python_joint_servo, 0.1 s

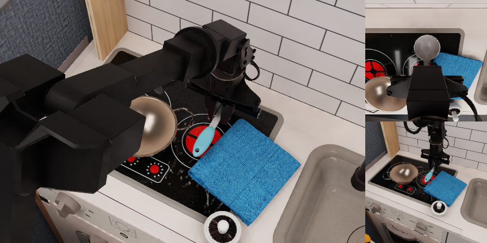R joints 2 26 6 6 55 -7, 375 22 40, 3 1 -100, 12 -99 0, 11. Camera 38 -153 595, 45 31 -84, 57 -82 0
arm.servo_j([0.038, 0.461, 0.103, 0.100, 0.967, -0.115])
arm.gripper.move(0.011)

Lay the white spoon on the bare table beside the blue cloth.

arm.servo_j([0.125, 0.561, -0.004, 0.097, 0.987, -0.064])
arm.gripper.move(0.000)
